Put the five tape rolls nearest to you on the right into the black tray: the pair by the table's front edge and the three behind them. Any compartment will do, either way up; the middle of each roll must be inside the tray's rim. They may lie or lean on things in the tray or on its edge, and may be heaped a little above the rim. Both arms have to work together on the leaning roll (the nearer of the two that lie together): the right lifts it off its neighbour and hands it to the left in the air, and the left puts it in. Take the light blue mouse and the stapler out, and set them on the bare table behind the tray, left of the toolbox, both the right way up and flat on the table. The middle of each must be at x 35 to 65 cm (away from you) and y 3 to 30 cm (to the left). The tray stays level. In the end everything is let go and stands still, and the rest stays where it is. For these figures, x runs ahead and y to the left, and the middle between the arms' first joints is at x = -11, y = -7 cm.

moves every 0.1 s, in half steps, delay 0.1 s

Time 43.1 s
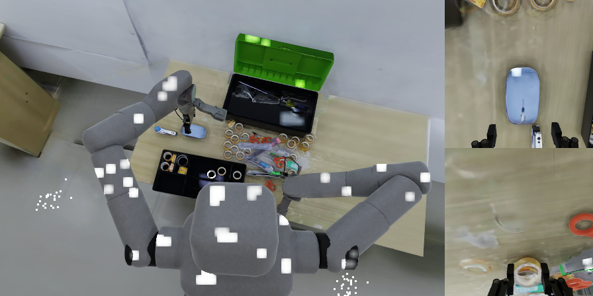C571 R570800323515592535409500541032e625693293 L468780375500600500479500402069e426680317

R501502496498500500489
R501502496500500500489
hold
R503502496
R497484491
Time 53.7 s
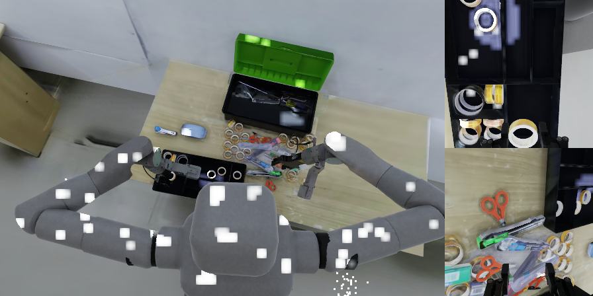C571 R555777327451587504414451515045e636688271 L449781318507600501481502402038e384693273

R532510501498502473500 L490564486499504516490
R530512501498502473500 L494564489499502508490
R530512501498504473500 L498558489
R531512499498504473500 L499546494
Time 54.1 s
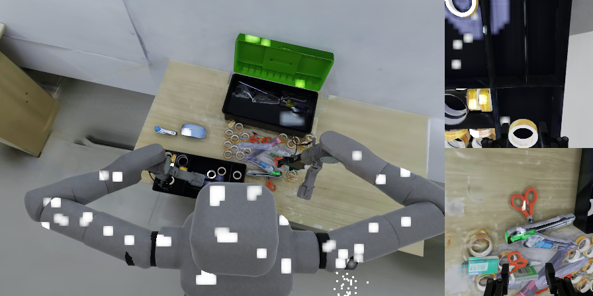C571 R562780327469595503407469518045e635687274 L448793317500600502479502402038e386695279

R531514499498502473500 L499536494
R528516500496502473500 L499520494498500500514
R526518500496502473500 L499508494498500500511
R522522502498502475500 L498472498498500500508
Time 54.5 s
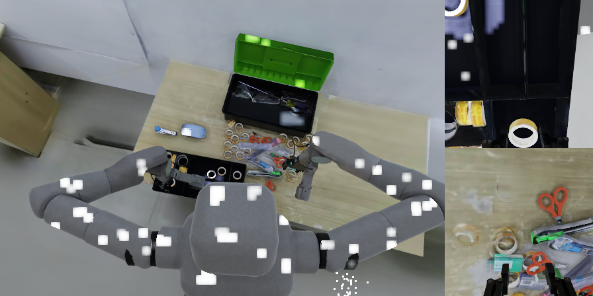C571 R568783326488599501403488520045e633686279 L448797316501600501479501402047e387696280

R520524501498504475500 L498442498
R514518500499502484500 L499446506
R508526501499500494500 L487450516
R512540502 L472446522
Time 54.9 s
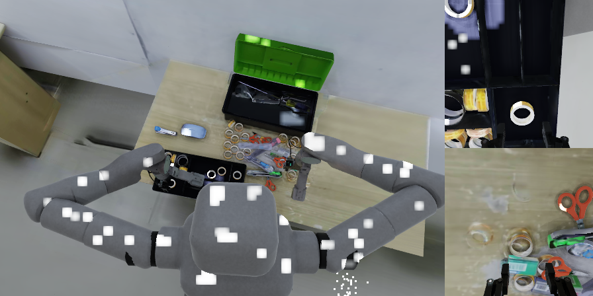C571 R571788326499600501402499520045e630687285 L447788316500600499479499402047e385694277

R510536500 L474454526
R506526499 L462472534
R504522503 L449482540
R504520501 L447486542
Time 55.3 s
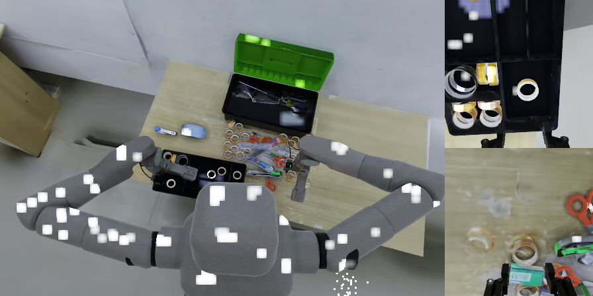C571 R571793326499600501402499520045e629689286 L440781322501600499478500402047e384692273

R504512501 L447488542
R502504502 L447492540
R501500504 L452492537
R503500505 L466494525
